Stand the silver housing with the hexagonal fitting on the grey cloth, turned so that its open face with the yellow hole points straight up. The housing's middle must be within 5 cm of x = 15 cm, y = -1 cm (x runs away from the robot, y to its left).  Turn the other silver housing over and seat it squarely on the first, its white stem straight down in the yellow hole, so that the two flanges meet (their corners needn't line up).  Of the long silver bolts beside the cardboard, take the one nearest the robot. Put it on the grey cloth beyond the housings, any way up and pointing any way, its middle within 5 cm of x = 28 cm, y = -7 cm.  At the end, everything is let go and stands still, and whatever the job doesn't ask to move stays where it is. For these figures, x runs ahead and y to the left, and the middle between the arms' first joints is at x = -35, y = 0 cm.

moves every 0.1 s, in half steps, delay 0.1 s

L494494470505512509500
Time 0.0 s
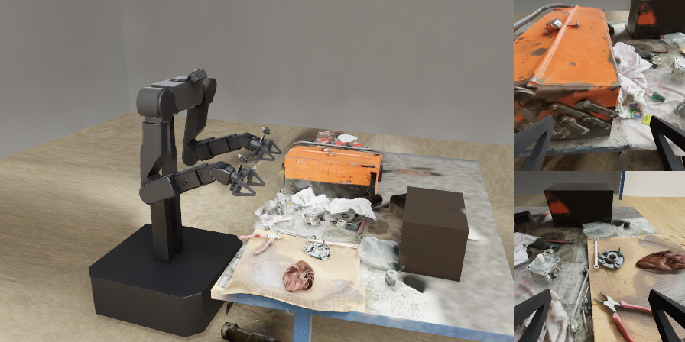C520 R502666642589531467466500406099e389683671 L523671759588537469466501406099e418680810

L490486442511522519500
L501470449506518506500
L506454449504518501500
L491474439512524515500
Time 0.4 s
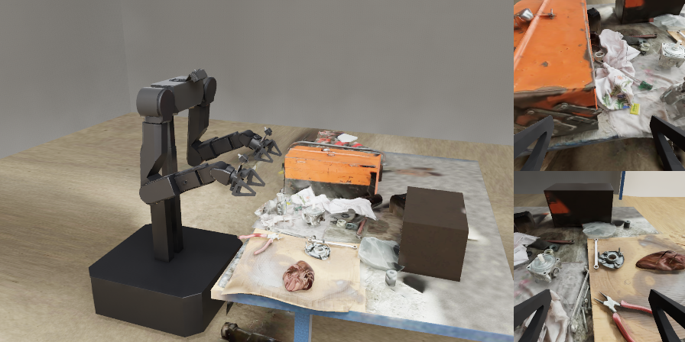C520 R502666642589531467466500406099e389683671 L521672752579550464457503410099e425681809

L499470449505518507500
L505458447503516503500
L489476438510522516500
L499470443503518508500
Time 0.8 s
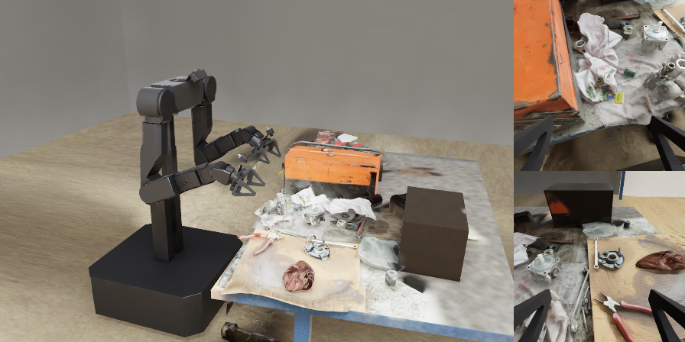C520 R502666642589531467466500406099e389683671 L518671742566562458444504417099e435682806

L508474444503512509500
L494494434511514524500
L501488430504512518500
L509490429503504516500
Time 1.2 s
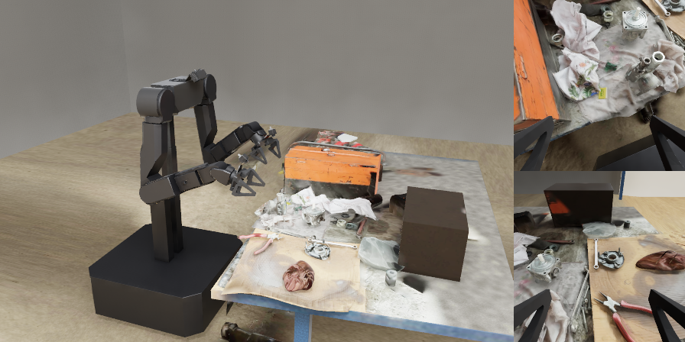C520 R502666642589531467466500406099e389683671 L518667732555572457436502423099e449681800

L503512429512500528500e687424543
L504508427508502523500e724390576
L527514461531500510500e778318574
L522532454529490522500
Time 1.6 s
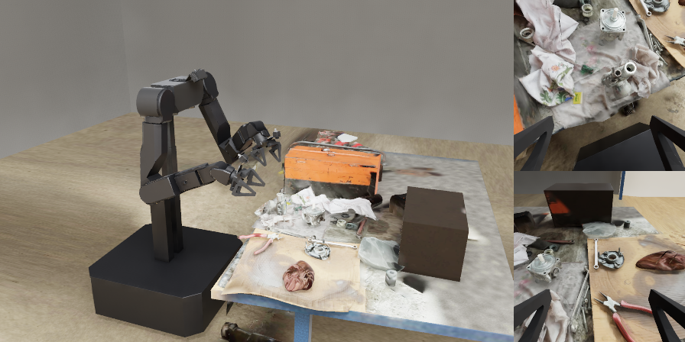C520 R502666642589531467466500406099e389683671 L517668719542581459437492422099e476670800

L510520450519496512500
L516518454515490507500
L508540455514476523500e558434423
L521532438518476521500e564422397
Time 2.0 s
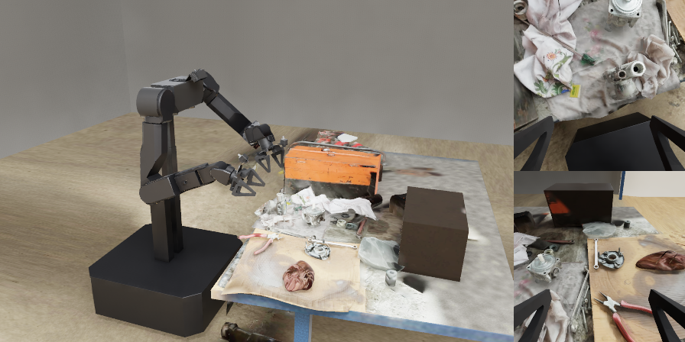C520 R502666642589531467466500406099e389683671 L518674712532591473447493416099e502648796

L533514437516474516500
L520516466510484509500
L515522471510484509500
L511524471509482514500e512468443
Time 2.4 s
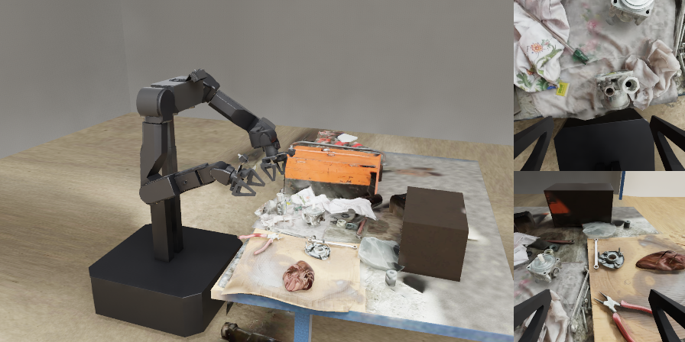C520 R502666642589531467466500406099e389683671 L521678703524596484459495409099e510638780

L520520466511482513500e514462436
L522494471506490500500
L516500480505490502500
L507510483506490506500
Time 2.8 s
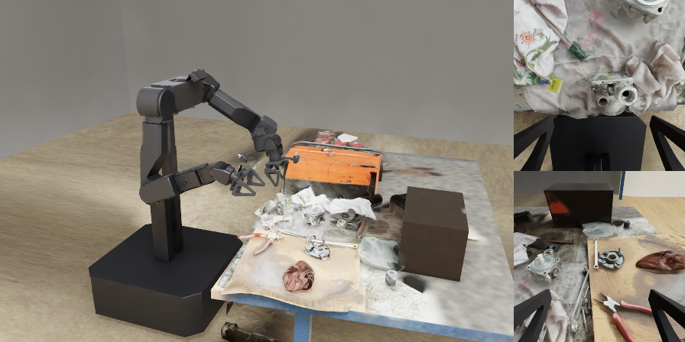C520 R502666642589531467466500406099e389683671 L523682699517598491469497405099e511634772

L507508476505490507500e506472462
L507502476504492505500e509466465
L521490482505492496500
L513498483503492503500
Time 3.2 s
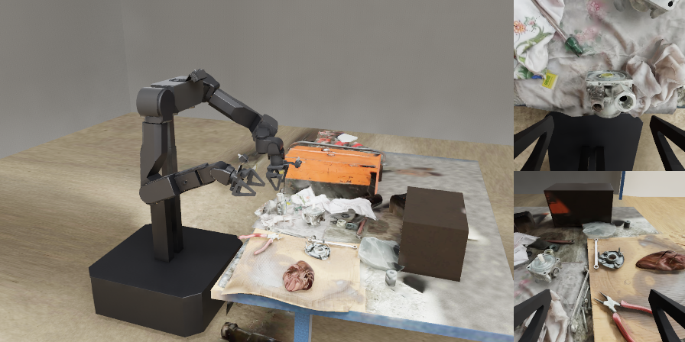C520 R502666642589531467466500406099e389683671 L523685697512599495474498404099e512631768

L504504482504492505500
L505500485503494503500e506472475
L504494488e507472483
L516484492501500491500
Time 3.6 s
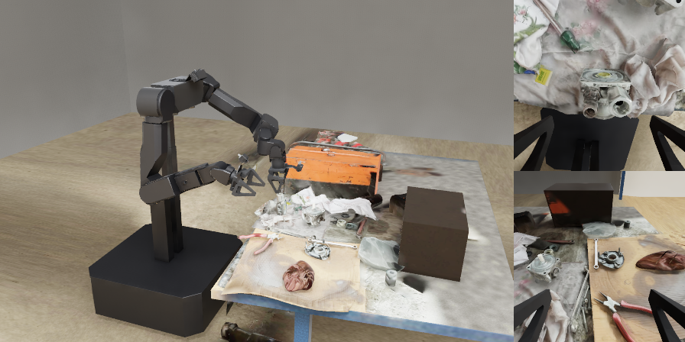C520 R502666642589531467466500406099e389683671 L523687695508600498478500402099e512629764

L506490492
L502494493
L502494493
L502494493
L502494493
L502494493
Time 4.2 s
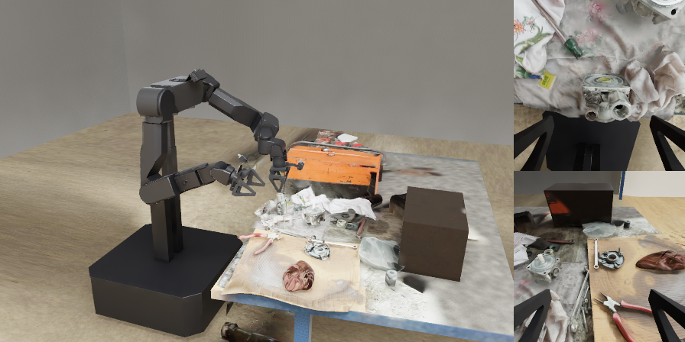C520 R502666642589531467466500406099e389683671 L525686695510600498478500402099e512628763

L502494495
L504496499
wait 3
L503526497501504508500
L504548494503506514500
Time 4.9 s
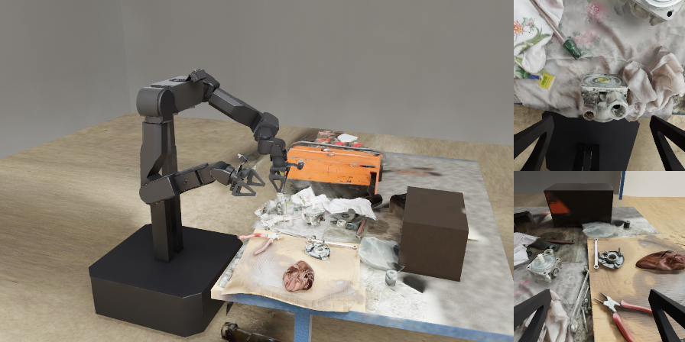C520 R502666642589531467466500406099e389683671 L525686694510600498477500403099e512628762

L502546499502500512500
L492548503503498508500
L490542501e494510496
L489540498e495508493
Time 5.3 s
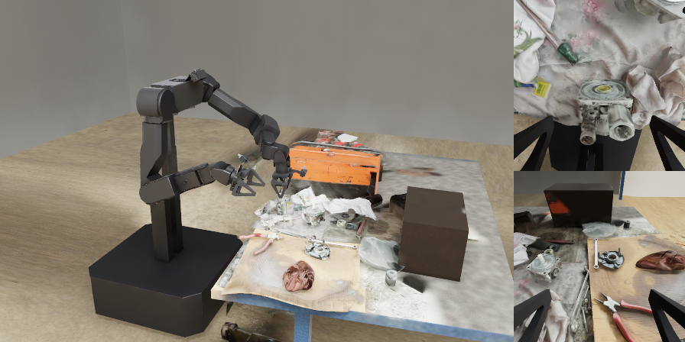C520 R502666642589531467466500406099e389683671 L526693693505600499476501403099e511630761

L499522503
L496522501
L494524500
L490528501
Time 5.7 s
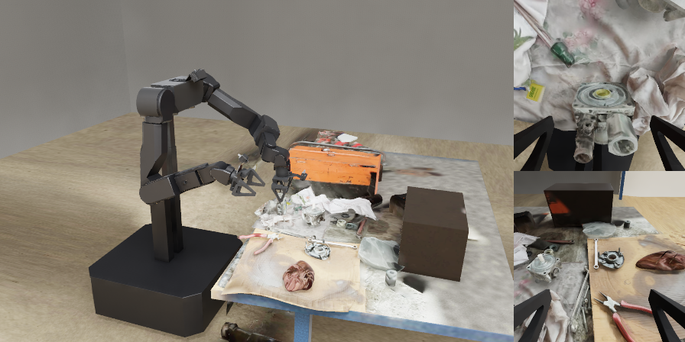C520 R502666642589531467466500406099e389683671 L527696693505600499476501403099e510631760

L487528500
L490526501
L490526501
L492522501
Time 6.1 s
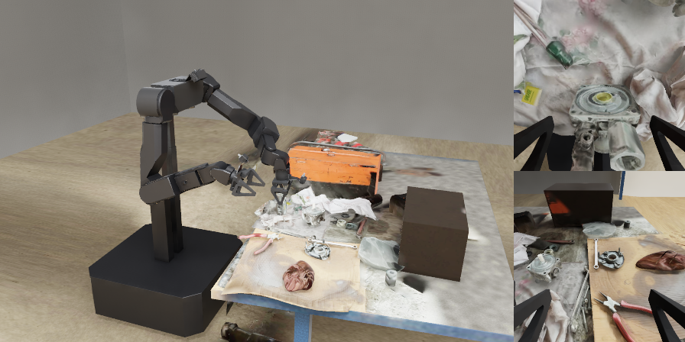C520 R502666642589531467466500406099e389683671 L526700693505600500475501403099e509633760

L491516499
L491508499
L490506497
L491506499
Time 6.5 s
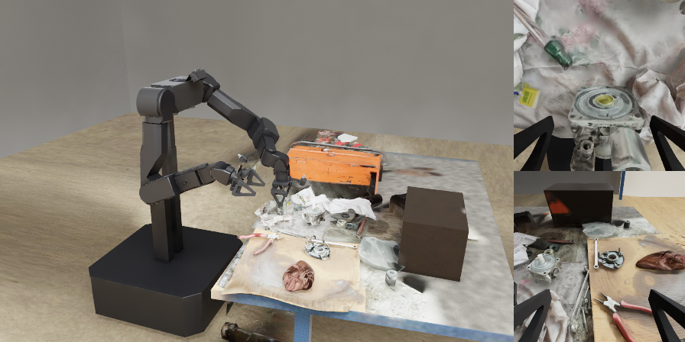C520 R502666642589531467466500406099e389683671 L526701694505600501476502403099e509634760

L491506499
L491506499
L490506497
L491506499
L491506499
L493506498
L493504498
L493504498
L493504498
L493506498499502503460
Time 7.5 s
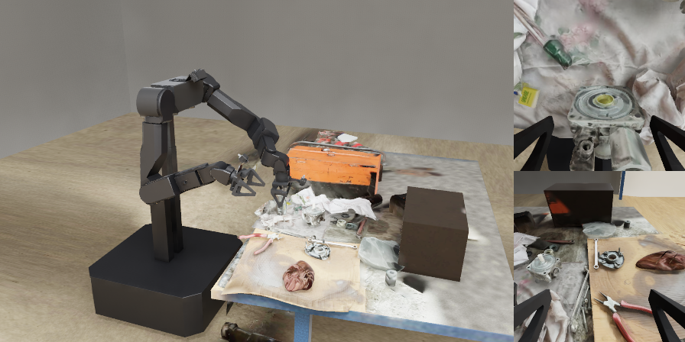C520 R502666642589531467466500406099e389683671 L526701694504600500476502403099e509634760

L493504498499502503460
L494504500499500503460
L496504501499500503460
L496504501499500503460
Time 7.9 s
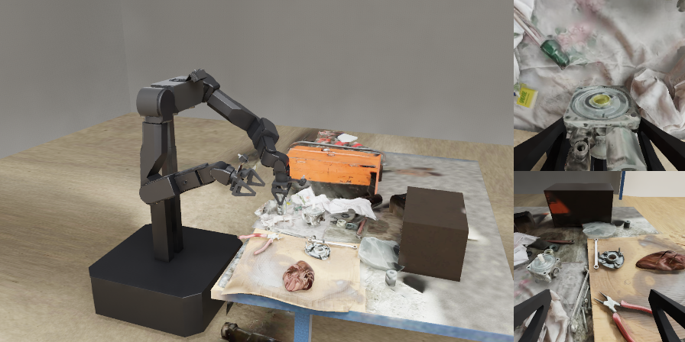C520 R502666642589531467466500406099e389683671 L526702693504600500475501403069e509634760

L496504501501498502460
L497474503492502488490
L499444503484508474490
L493432498479516469490
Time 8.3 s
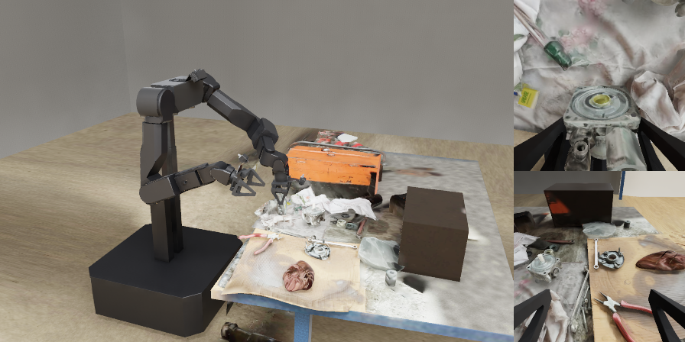C520 R502666642589531467466500406099e389683671 L526700694509600498475501403069e509635761

L501430496475516466490
L497446492476516468490
L490460495477516470490
L491470499477514470490
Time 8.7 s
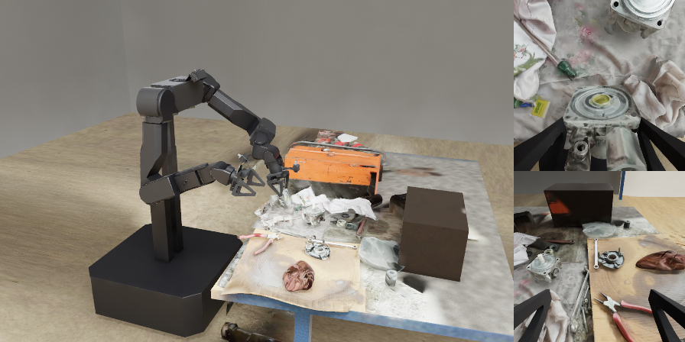C520 R502666642589531467466500406099e389683671 L527692694532594484466495406069e509638771

L496472501476514468490e479546550
L498476501476512468490e473550550
L494482500475512471490
L494480500476512468490
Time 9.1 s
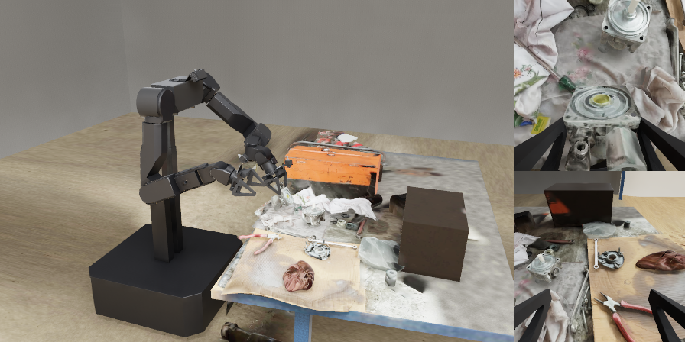C520 R502666642589531467466500406099e389683671 L527691695550581469457492410069e504647780

L499476504476512468490
L503474503475512466490
L504476505475510466490
L503476503475510466490
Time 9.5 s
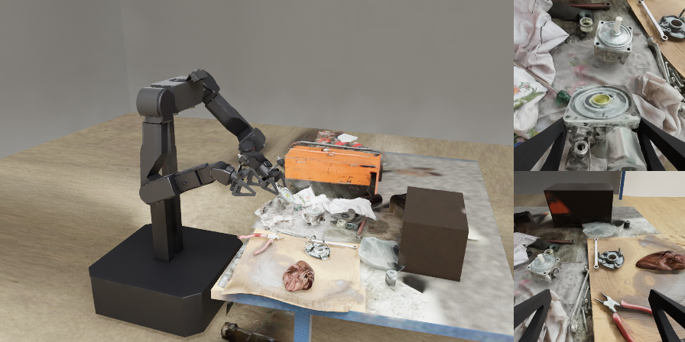C520 R502666642589531467466500406099e389683671 L526692696562565456449492414069e498654788

L501474504478510467490
L504476505478510467490
L510478505477510464490
L514490510477506466490e464526532
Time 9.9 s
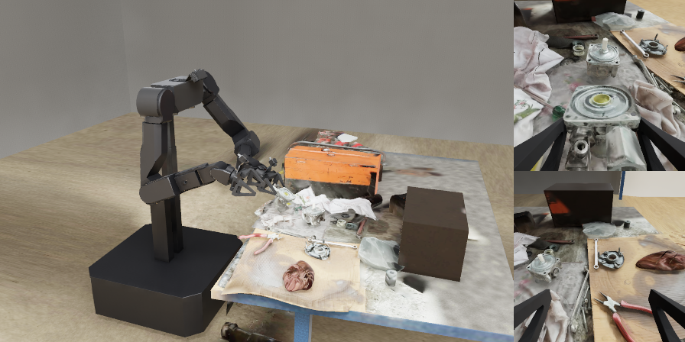C520 R502666642589531467466500406099e389683671 L525691696570540441438493422069e491661796

L515500512480506467490e465524527
L515512512480506467490
L517516507482506466490
L522518507487502475490
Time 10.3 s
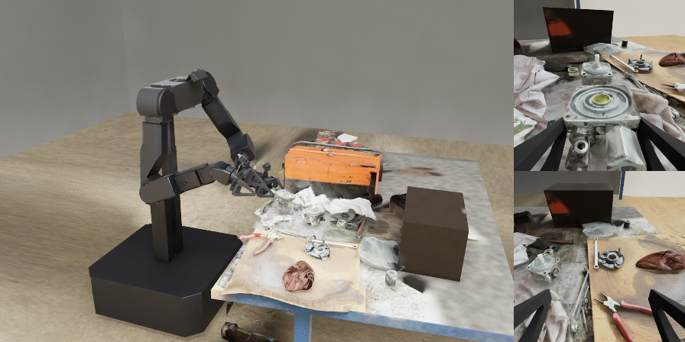C520 R502666642589531467466500406099e389683671 L524695697572514432431496427069e484666801

L522516507492500484490
L511502496492500488490
L506490487490500491490
L502494489494500494490
